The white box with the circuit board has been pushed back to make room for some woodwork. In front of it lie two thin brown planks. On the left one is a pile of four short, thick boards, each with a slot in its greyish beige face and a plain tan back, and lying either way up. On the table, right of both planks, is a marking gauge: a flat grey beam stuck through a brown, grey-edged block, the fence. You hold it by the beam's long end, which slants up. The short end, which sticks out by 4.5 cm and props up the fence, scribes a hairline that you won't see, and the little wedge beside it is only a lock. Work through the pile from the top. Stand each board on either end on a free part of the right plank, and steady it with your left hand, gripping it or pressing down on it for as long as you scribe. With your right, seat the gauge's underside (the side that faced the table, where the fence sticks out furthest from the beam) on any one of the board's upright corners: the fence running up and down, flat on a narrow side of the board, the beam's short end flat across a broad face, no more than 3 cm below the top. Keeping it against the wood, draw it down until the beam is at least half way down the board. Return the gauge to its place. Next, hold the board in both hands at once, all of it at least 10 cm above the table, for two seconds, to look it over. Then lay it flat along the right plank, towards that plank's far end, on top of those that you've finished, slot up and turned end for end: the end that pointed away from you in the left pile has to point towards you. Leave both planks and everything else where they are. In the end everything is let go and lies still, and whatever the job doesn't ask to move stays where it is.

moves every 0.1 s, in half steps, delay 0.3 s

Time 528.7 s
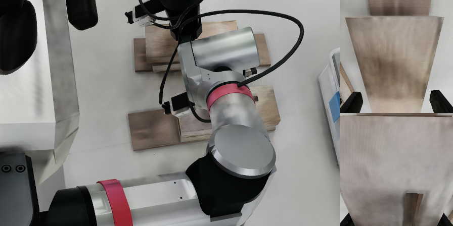C568 R522735343517598503485500599082e510645283 L502729384513598487493514599085e461627430

R498492500 L496514499502500500500
R498486500 L496518501510498500500
R498484498 L495518503516498501500
R498484500 L494516501516502501500
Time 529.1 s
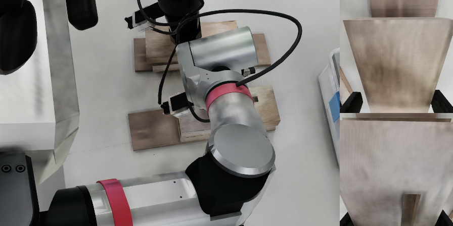C568 R522735344518598503484500599085e510645284 L502732383513598488493513599085e462629429

R500484500 L496512501516502501500
R500482500 L498506500510500502483
R500482498 L502502498502500500483
R498486498 L504500501500500500488
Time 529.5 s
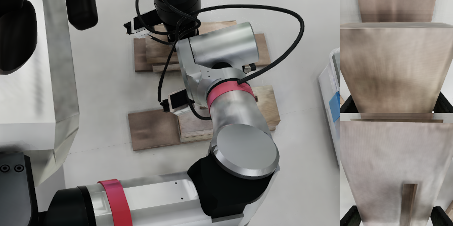C568 R522732344518598503484500599085e511643283 L501735383513599498493503600085e464633427

R498490500 L502500502500500500488
R498494500 L502500502500500498488
hold
hold
